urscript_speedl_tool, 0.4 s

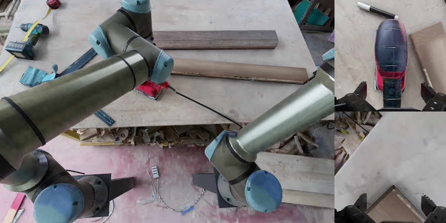R 766 716 458, 0 100 0, -76 0 -65, 88. L -76 602 417, 0 100 0, 44 0 90, 87. Camera 758, 2 94 35, 100 -2 0

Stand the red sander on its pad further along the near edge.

speedl(in_tool([0.000, 0.000, 0.000, 0.00, 0.00, 0.00]), a=5) # right
rq_move(0) # right
speedl(in_tool([-0.004, -0.001, 0.044, 0.00, 0.00, -0.04]), a=5) # left
rq_move(38) # left
